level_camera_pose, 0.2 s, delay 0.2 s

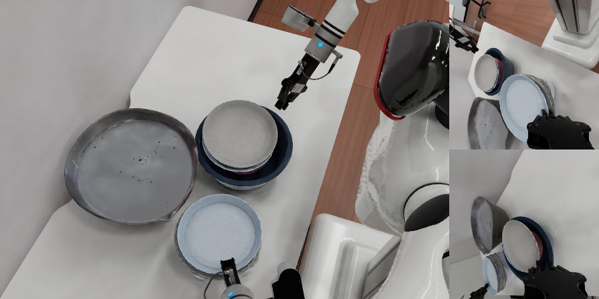R 142 880 658, -49 74 -47, 59 67 45, 15. L 7 892 251, -11 80 60, 19 61 -77, 5. Camera 1023, 0 86 52, 100 0 0
R535720415451574453559567545015 L502723313489580560519561423005

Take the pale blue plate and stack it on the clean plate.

R535721414451574453559568545015 L502723313488579560519561423018
